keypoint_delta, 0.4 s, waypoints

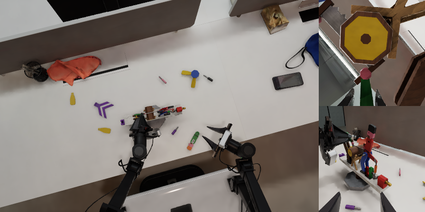R 218 1149 65, -87 6 48, 48 0 87, 46. L -89 1162 141, -1 17 98, -64 76 -14, 24. Camera 1353, 0 99 16, 100 0 0

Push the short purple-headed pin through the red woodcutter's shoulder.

R500500501498499494502500502 L500495476498502500504496501
